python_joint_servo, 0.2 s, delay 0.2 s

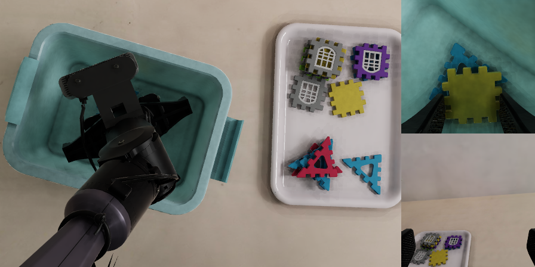R joints -3 -1 0 5 12 2, 188 -281 225, 99 11 -12, 9 -99 -12, 100. L joints -36 111 -54 34 33 -85, 322 164 18, 30 17 -94, 41 -91 -3, 48. Camera 264 103 729, 5 -6 -100, 3 -100 7
right.servo_j([-0.055, -0.016, 0.001, 0.090, 0.206, 0.027])
right.gripper.move(0.100)
left.servo_j([-0.636, 1.932, -0.943, 0.593, 0.570, -1.487])
left.gripper.move(0.048)

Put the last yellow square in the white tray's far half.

left.gripper.move(0.033)
